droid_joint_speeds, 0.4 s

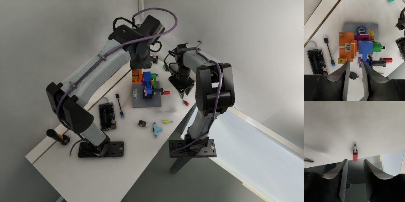R joints 8 98 65 -58 0 -24, 257 -183 54, -2 0 -100, 53 -84 -1, 28. L joints -42 89 97 -72 -23 -38, 277 21 252, 57 2 -82, 4 -100 0, 22. Camera -192 -8 837, 47 -2 -88, -2 -100 1

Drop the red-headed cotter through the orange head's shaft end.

[0.00, 0.05, -0.14, 0.18, 0.00, 0.01, 0.68, 0.00, 0.00, 0.00, 0.00, 0.00, 0.00, 0.76]
